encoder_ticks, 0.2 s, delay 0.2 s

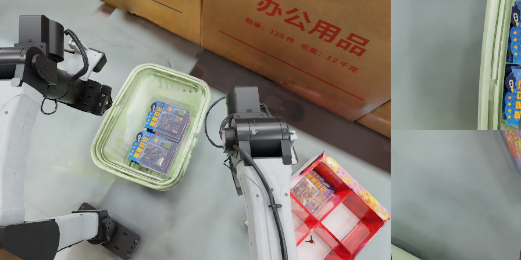R joints 31 104 106 -89 10 80, 306 -49 214, 12 -12 -98, -75 -66 -1, 82. L joints 31 85 88 -77 5 20, 270 344 240, 29 7 -95, 17 -99 -2, 82. Camera 147 -5 783, 30 16 -94, 48 -87 0
2402,3237,3249,1039,2157,2954,82,2400,3013,3053,1171,2104,2280,82

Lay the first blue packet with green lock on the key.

2492,3236,3320,1031,2152,2890,83,2474,3008,3057,1169,2148,2365,83
